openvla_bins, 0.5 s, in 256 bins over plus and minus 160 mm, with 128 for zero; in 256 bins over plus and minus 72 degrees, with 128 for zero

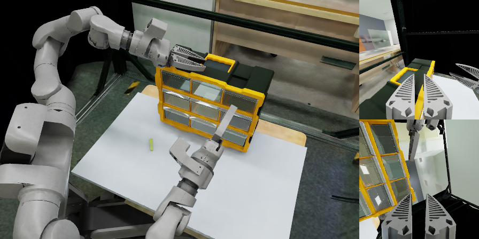R 150 -18 808, 51 -80 32, 6 -34 -94, 47. L 71 -186 908, 94 26 22, -6 76 -65, 28. Camera 897, 0 -67 -74

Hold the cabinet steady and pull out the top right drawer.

133 120 143 125 130 120 99 133 129 131 127 128 128 41
